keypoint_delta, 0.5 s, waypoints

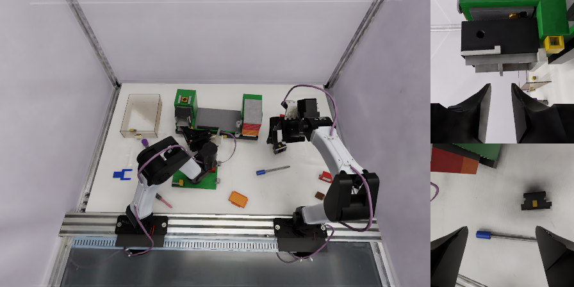R 254 818 489, -32 82 47, 94 24 24, 89. L -128 838 543, -40 1 92, 0 100 -1, 27. Camera 956, 0 87 50, 100 1 0

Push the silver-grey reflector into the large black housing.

R500500500500500500500500500 L496487489502493499501547501
